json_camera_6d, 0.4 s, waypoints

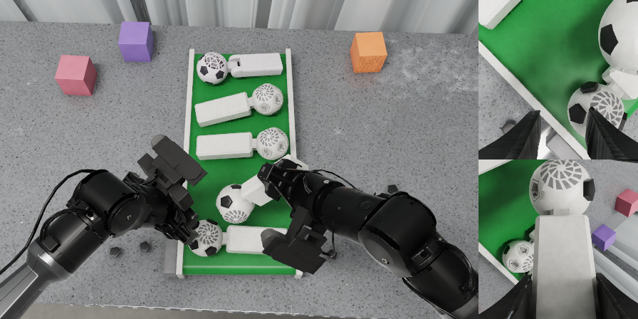R 57 31 677, -45 -20 87, -77 -42 -49, 44. L -93 81 746, 34 17 92, 71 60 -37, 37. Camera 850, -1 -42 -91
{"right": {"position": [0.057, 0.031, 0.677], "rotation": [-0.458, 0.888, -0.035, -0.767, -0.415, -0.490], "gripper": 0.044}, "left": {"position": [-0.093, 0.081, 0.746], "rotation": [0.616, -0.783, -0.083, 0.709, 0.598, -0.373], "gripper": 0.037}}

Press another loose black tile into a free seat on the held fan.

{"right": {"position": [0.057, 0.031, 0.677], "rotation": [-0.458, 0.888, -0.035, -0.767, -0.415, -0.489], "gripper": 0.000}, "left": {"position": [-0.161, 0.099, 0.849], "rotation": [0.738, -0.642, 0.206, 0.672, 0.677, -0.300], "gripper": 0.037}}
